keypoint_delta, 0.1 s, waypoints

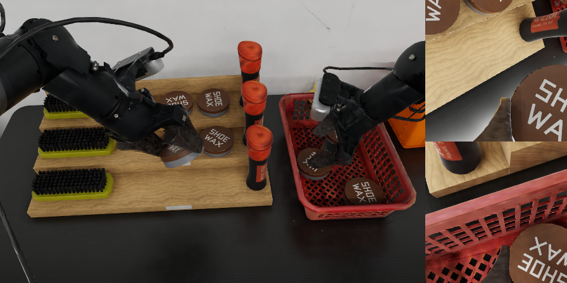R 171 509 428, -49 86 12, 29 3 96, 75. L -69 397 341, 58 81 10, 78 -52 -34, 65. Camera 569, -3 75 66, 100 4 0

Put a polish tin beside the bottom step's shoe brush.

R500502497503502505501502496 L473515505466532519482488541
